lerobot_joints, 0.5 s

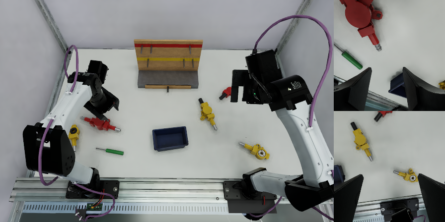R joints 21 70 90 -74 20 18, 253 -259 298, 65 -13 -75, -10 -99 9, 90. L joints -8 85 70 -63 -4 -61, 277 247 130, 20 4 -98, 79 -60 13, 54. Camera -174 16 938, 50 0 -87, 1 -100 0
{"right_j1.pos": 21.0, "right_j2.pos": 69.8, "right_j3.pos": 90.2, "right_j4.pos": -73.5, "right_j5.pos": 20.3, "right_j6.pos": 17.9, "right_grip.pos": 99, "left_j1.pos": -7.9, "left_j2.pos": 85.0, "left_j3.pos": 70.0, "left_j4.pos": -63.3, "left_j5.pos": -3.9, "left_j6.pos": -60.6, "left_grip.pos": 59}

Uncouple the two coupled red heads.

{"right_j1.pos": 21.0, "right_j2.pos": 69.8, "right_j3.pos": 90.2, "right_j4.pos": -73.5, "right_j5.pos": 20.3, "right_j6.pos": 17.9, "right_grip.pos": 99, "left_j1.pos": -3.9, "left_j2.pos": 89.7, "left_j3.pos": 66.3, "left_j4.pos": -63.7, "left_j5.pos": -1.3, "left_j6.pos": -69.6, "left_grip.pos": 59}
